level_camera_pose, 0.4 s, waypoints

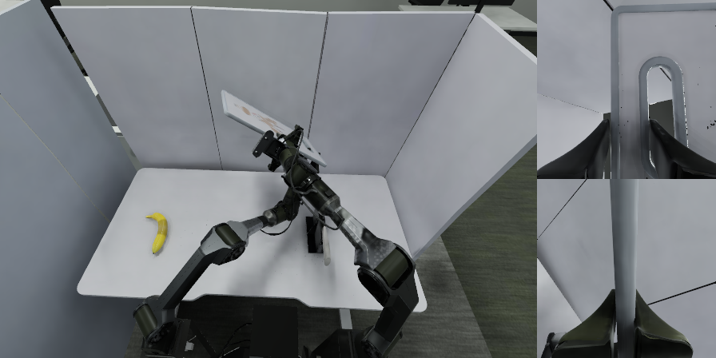R 32 502 588, -19 28 94, 53 -78 34, 11. L 153 617 641, 41 -57 72, -81 -59 0, 36. Camera 912, 0 76 65, 100 0 0
R508626397481528594553422534011 L538654410541443572419441500036

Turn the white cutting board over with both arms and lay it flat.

R503619394479521595545416529000 L535646412533435569415448491000
